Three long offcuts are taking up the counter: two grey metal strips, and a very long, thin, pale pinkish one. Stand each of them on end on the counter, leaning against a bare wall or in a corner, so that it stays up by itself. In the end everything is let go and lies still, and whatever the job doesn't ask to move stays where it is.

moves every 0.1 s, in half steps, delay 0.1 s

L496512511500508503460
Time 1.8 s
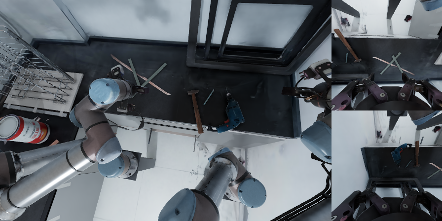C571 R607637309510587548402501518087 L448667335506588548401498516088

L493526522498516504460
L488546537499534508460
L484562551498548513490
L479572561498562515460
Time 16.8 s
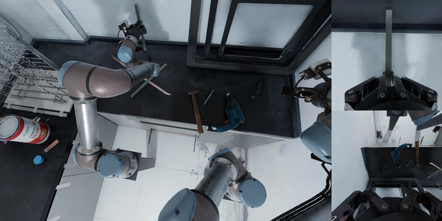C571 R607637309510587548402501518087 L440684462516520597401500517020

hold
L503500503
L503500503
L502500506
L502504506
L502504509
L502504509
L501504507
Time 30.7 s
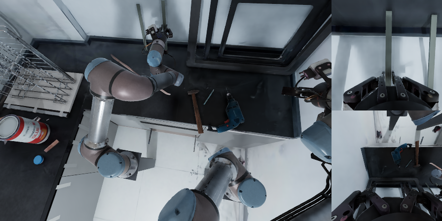C571 R607637309510587548402501518087 L480690456516520597401500517033

L487506461
L468516435488492495500
L451520413474484488500
L430534402459472483500
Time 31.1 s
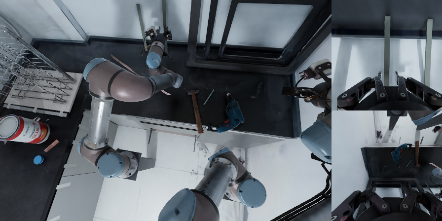C571 R607637309510587548402501518087 L478691452515521596401501515045

L414542392446464478500
L405550392439460476480
L398556392435456474480
L396560397434456473480
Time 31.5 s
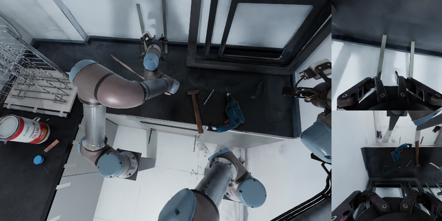C571 R607637309510587548402501518087 L469696441505540592401511501045

L393562399434454473490
L392564403434454473492
L394566406432454474500
L396566408432452474500
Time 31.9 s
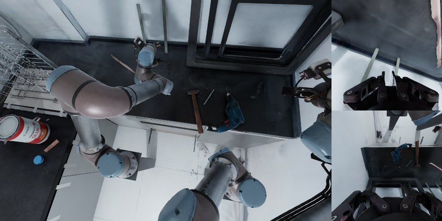C571 R607637309510587548402501518087 L456703429495564577404519478024

L397568409432452474500
L400570412431452473500
L402570415431452473500
L405574418432452471500
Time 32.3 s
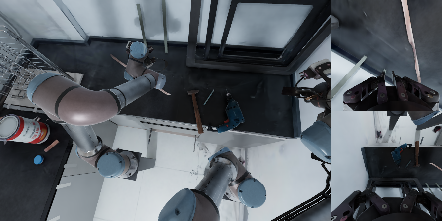C571 R607637309510587548402501518087 L443712419490583554413519455025

L408576421432452471500
L416578428435454474500
L422580432439456476500
L436578442446462478500
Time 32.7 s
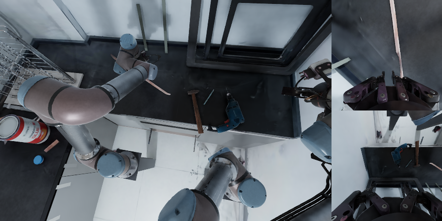C571 R607637309510587548402501518087 L432722410493596527426513434025

L448576450452466481500
L463570461464474486500
L474564470474482488500
L486554481483490493500
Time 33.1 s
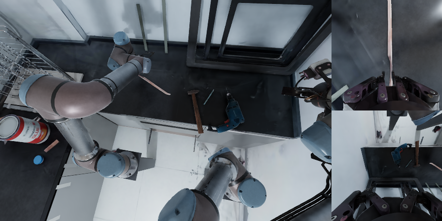C571 R607637309510587548402501518087 L425731404498600506437503422025

L494544487490494495500
L498530491
L500518494
L502510496
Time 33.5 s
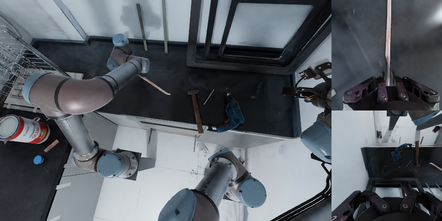C571 R607637309510587548402501518087 L424736402500600501440501420025

L502506496
L502504499
hold
hold
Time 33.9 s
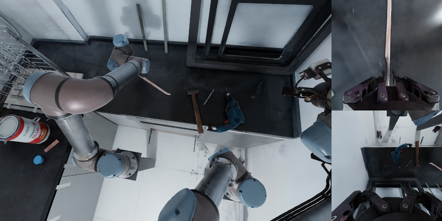C571 R607637309510587548402501518087 L424737401500600501440501420025

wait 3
L500500500
L500502500
L500504500
L500506500
L500508500
L499508498
L499508498
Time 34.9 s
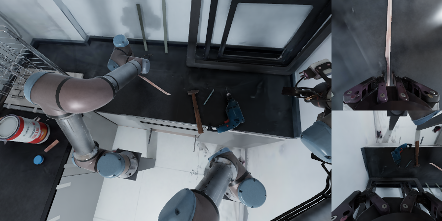C571 R607637309510587548402501518087 L424738402500600501440501420025

L499508498
L499508498
L500508500
L500508500
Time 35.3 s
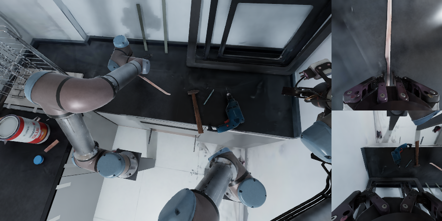C571 R607637309510587548402501518087 L424739401500600501440501420025

L500508500
L500508500
L499508498
L499508498
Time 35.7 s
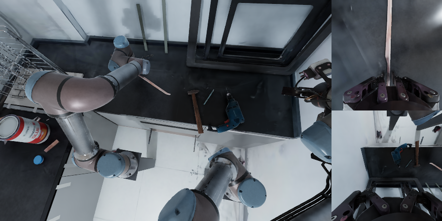C571 R607637309510587548402501518087 L424740402500600501440501420025

L499508498
L499508498
L500508500
L500508500
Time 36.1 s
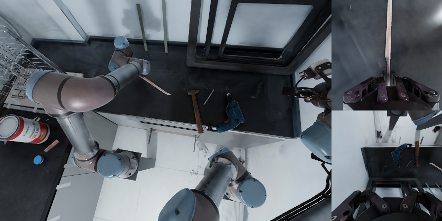C571 R607637309510587548402501518087 L424741402500600501440501420025

L500508500
L502508499
L500500500
hold
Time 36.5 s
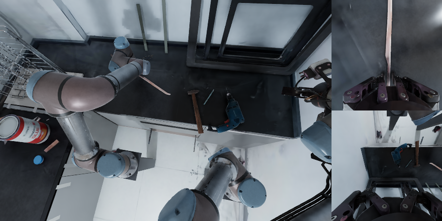C571 R607637309510587548402501518087 L424741402500600501440501420025

L499498498
L499496498
hold
L499496498500500500493
L500496500500500500493
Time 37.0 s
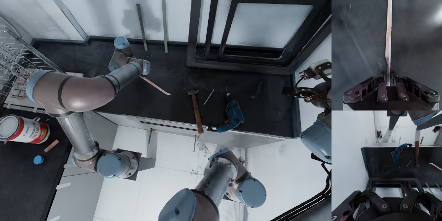C571 R607637309510587548402501518087 L424741402500600501440501420025

L500498500500500500493
L500500500
hold
hold
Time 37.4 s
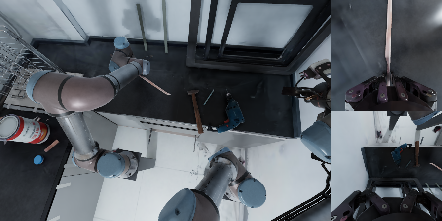C571 R607637309510587548402501518087 L424741402500600500440501420018

hold
hold
hold
L500502500
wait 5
L500500500
L500500500500500500483
L500500500500500500483
L500500500500500500483
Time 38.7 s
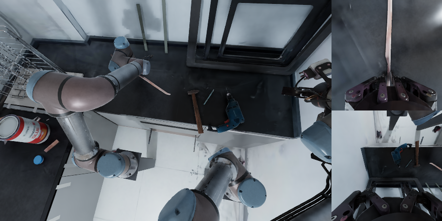C571 R607637309510587548402501518087 L424741402500600501440501420018

hold
L500500500500500500489
L499500498500500500489
L499500498500500500489
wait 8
L495480504
L489460509
L469426522505502506490
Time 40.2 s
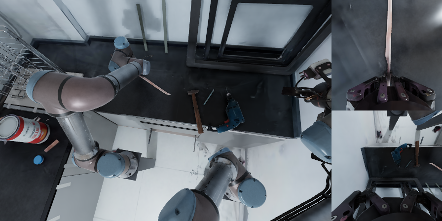C571 R607637309510587548402501518087 L424741402500600501440501420012

L451394538512504511490
L421370550521508518490
L401354560530510525490
L383346567535512531490
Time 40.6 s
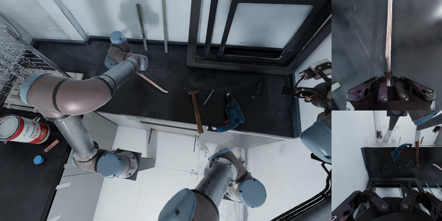C571 R607637309510587548402501518087 L419731405497600505439502421012

L372342572537512534490
L362344576540512534490
L356344578542512535490
L351348582543512537490
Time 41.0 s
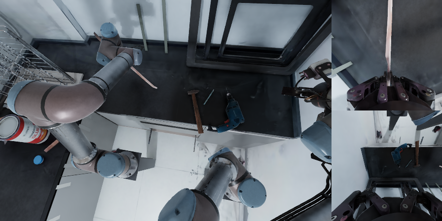C571 R607637309510587548402501518087 L404713414485597520435505425012

L347350583544512538490
L345354584544512541490
L342358587544510541490
L342362590545510543490
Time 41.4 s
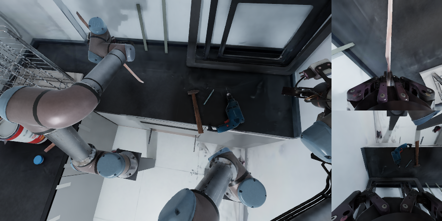C571 R607637309510587548402501518087 L386696424472588538430507429012

L339366593545510543490
L339376595547510544490
L336380598548508546490
L334388602549508547490
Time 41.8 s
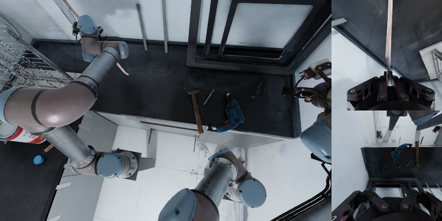C571 R607637309510587548402501518087 L367680436460573555425508434012

L333394606549508547490
L332408612549508550490
L332418618549506550490
L343442621546506547490
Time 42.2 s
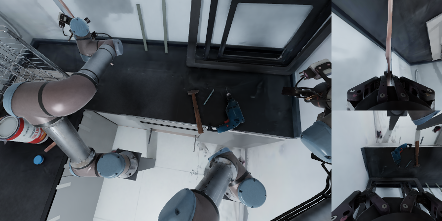C571 R607637309510587548402501518087 L348668449450551570421506439012

L353460620544504544490
L375486612537504539490
L395504605530504532490
L424516583520502523490
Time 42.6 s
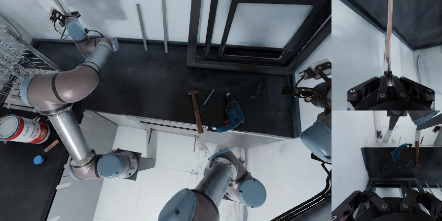C571 R607637309510587548402501518087 L330662464444528578419502441012

L445522564513502515490
L463522546507500508490
L476520534
L484514524
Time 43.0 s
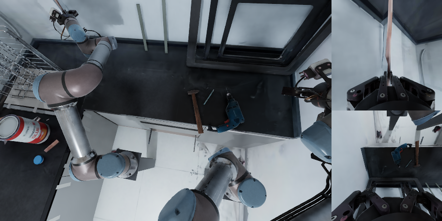C571 R607637309510587548402501518087 L323665473443519580418500442012

L489512518
L492508512
L494506508
L495504507
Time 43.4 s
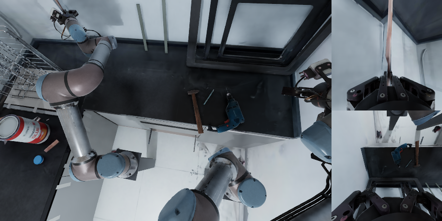C571 R607637309510587548402501518087 L321666475443518580419500442012

L497504503
L497504503
L497504500
L497504500
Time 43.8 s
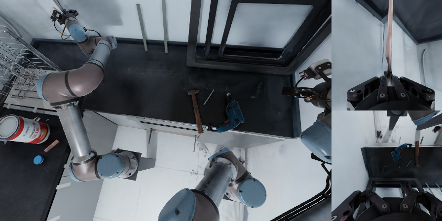C571 R607637309510587548402501518087 L321666476443518580418500442012

L497504500
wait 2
L497500500
L497498500
L497498500500500500533
L499498498500500500533
L499498498500500500533
L499498498500500500533
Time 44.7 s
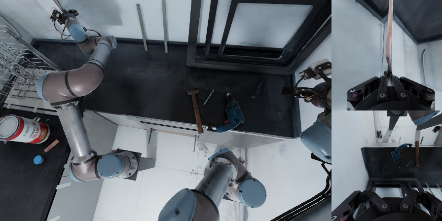C571 R607637309510587548402501518087 L321666476443518580418500442016

L507494486500500500524
L516492476500500500509
L533478450
L552462428
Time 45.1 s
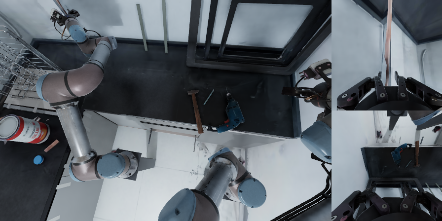C571 R607637309510587548402501518087 L321667474443518580418500442045

L569450403501500502540
L582440384501500502540
L588438378500500500540
L586438377500500500540
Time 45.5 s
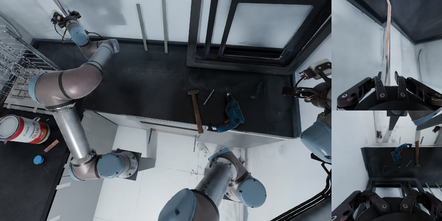C571 R607637309510587548402501518087 L329662464443518580418500442050

L575446392500500500532
L566452405500500500517
L550462427
L539470445
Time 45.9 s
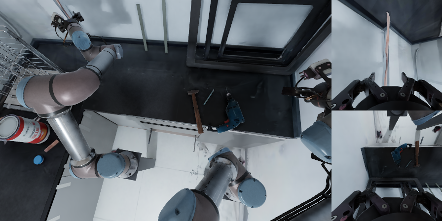C571 R607637309510587548402501518087 L338656451443518580418499442086

L524478463
L514484477
L508490488
L505492493
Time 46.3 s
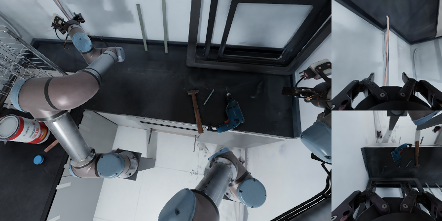C571 R607637309510587548402501518087 L342653446443518580418499442088

L502494496
L503494497
L502494499
L502494499
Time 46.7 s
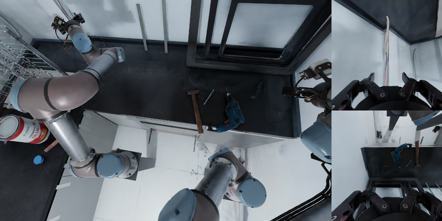C571 R607637309510587548402501518087 L342653446443518580418499442088

L502494499
L502496499
L502496499
hold
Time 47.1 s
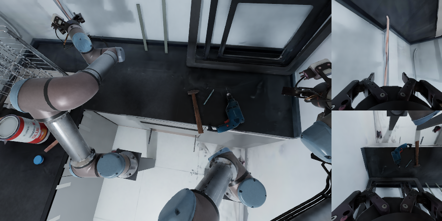C571 R607637309510587548402501518087 L342653446443518580418500442088

hold
hold
hold
hold
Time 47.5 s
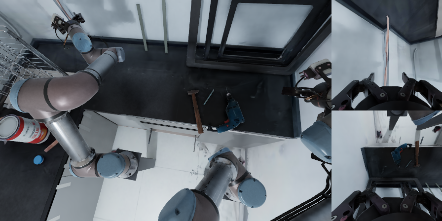C571 R607637309510587548402501518087 L342653446443518580418500442088

hold
hold
hold
hold
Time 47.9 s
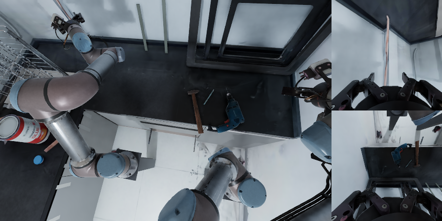C571 R607637309510587548402501518087 L342652445443518580418500442088

done
